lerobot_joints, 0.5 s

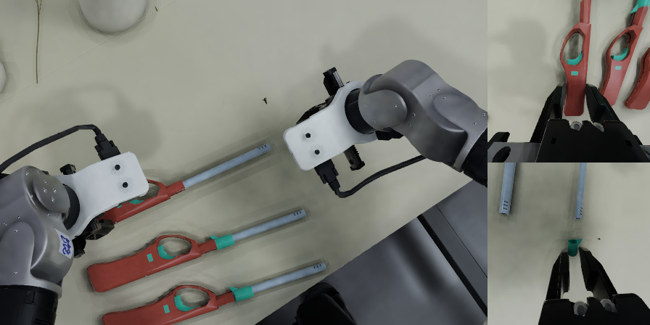R joints -42 -71 40 4 11 7 52, 302 -195 25, 30 40 -87, 95 -4 31, 13. L joints -91 34 -78 37 -18 24 -70, 347 58 33, -2 -24 -97, -99 13 -1, 29. Camera 157 -11 827, 19 -12 -97, -54 -84 0
{"right_j1.pos": -42.2, "right_j2.pos": -71.3, "right_j3.pos": 39.6, "right_j4.pos": 4.3, "right_j5.pos": 11.5, "right_j6.pos": 6.6, "right_j7.pos": 52.2, "right_grip.pos": 16, "left_j1.pos": -91.2, "left_j2.pos": 34.2, "left_j3.pos": -78.0, "left_j4.pos": 36.7, "left_j5.pos": -17.7, "left_j6.pos": 24.4, "left_j7.pos": -69.6, "left_grip.pos": 36}

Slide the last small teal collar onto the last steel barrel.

{"right_j1.pos": -42.2, "right_j2.pos": -68.5, "right_j3.pos": 39.2, "right_j4.pos": 1.6, "right_j5.pos": 12.6, "right_j6.pos": 12.7, "right_j7.pos": 48.2, "right_grip.pos": 0, "left_j1.pos": -91.4, "left_j2.pos": 34.3, "left_j3.pos": -77.9, "left_j4.pos": 36.6, "left_j5.pos": -18.0, "left_j6.pos": 24.4, "left_j7.pos": -69.5, "left_grip.pos": 21}
